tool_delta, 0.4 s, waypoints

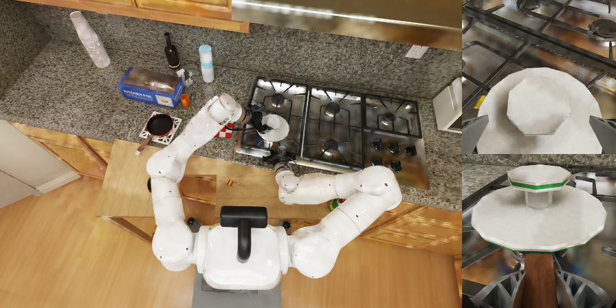R 200 1068 605, -5 41 91, 100 1 5, 22. L 159 985 696, 70 67 25, 32 1 -95, 83. Camera 1102, -1 88 47, 100 1 0

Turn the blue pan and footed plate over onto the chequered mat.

R523511499502500499478 L498504489516505525479
